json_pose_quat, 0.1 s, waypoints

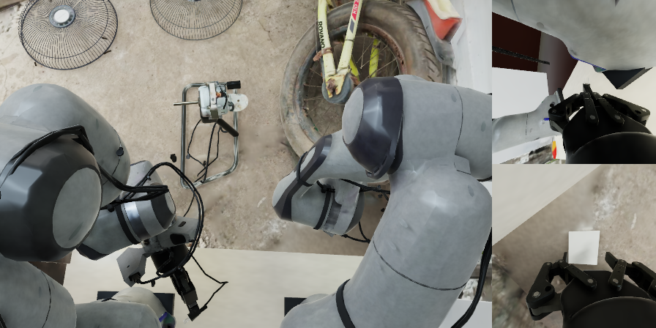R 309 -215 30, -8 7 -99, 55 83 1, 88. L 29 76 215, -81 -36 -46, 30 40 -86, 3. Camera 101 -35 1141, 27 1 -96, 4 -100 0
{"right": {"position": [0.309, -0.215, 0.030], "rotation": [0.049, -0.287, -0.956, -0.020], "gripper": 0.088}, "left": {"position": [0.029, 0.076, 0.215], "rotation": [0.334, -0.372, -0.768, 0.399], "gripper": 0.003}}

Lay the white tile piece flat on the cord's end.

{"right": {"position": [0.299, -0.211, 0.026], "rotation": [0.054, -0.293, -0.954, -0.024]}, "left": {"position": [0.029, 0.076, 0.214], "rotation": [0.335, -0.374, -0.766, 0.401], "gripper": 0.000}}
